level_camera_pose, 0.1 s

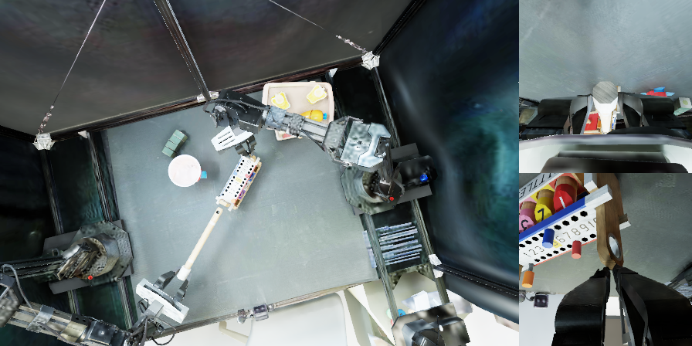R -28 829 134, 22 90 -38, 87 -1 50, 0. L -219 857 -213, 38 76 53, -87 9 49, 26. Camera 1002, 0 100 9, 100 0 0
R493707283522590462587499550000 L445714197538576553413509549026

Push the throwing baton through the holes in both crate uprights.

R493708283522590462587499550000 L446715198537576553413508549000
